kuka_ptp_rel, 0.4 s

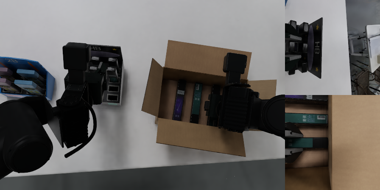R joints -63 -39 88 -81 -132 27 -58, 476 -180 36, 19 -4 -98, -16 -99 1, 23. L joints -54 44 -73 -100 94 21 54, 557 146 137, 71 -5 -71, -8 -100 0, 30. Camera 326 28 803, 24 -1 -97, 0 -100 0

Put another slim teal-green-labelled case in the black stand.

R: PTP_REL {A1 -4.31, A2 -5.14, A3 -3.40, A4 -9.67, A5 -7.43, A6 1.11, A7 -9.19}
R: GRIP(9.7)
L: PTP_REL {A1 -2.71, A2 5.67, A3 3.41, A4 -11.42, A5 8.04, A6 3.54, A7 7.29}
L: GRIP(31.2)
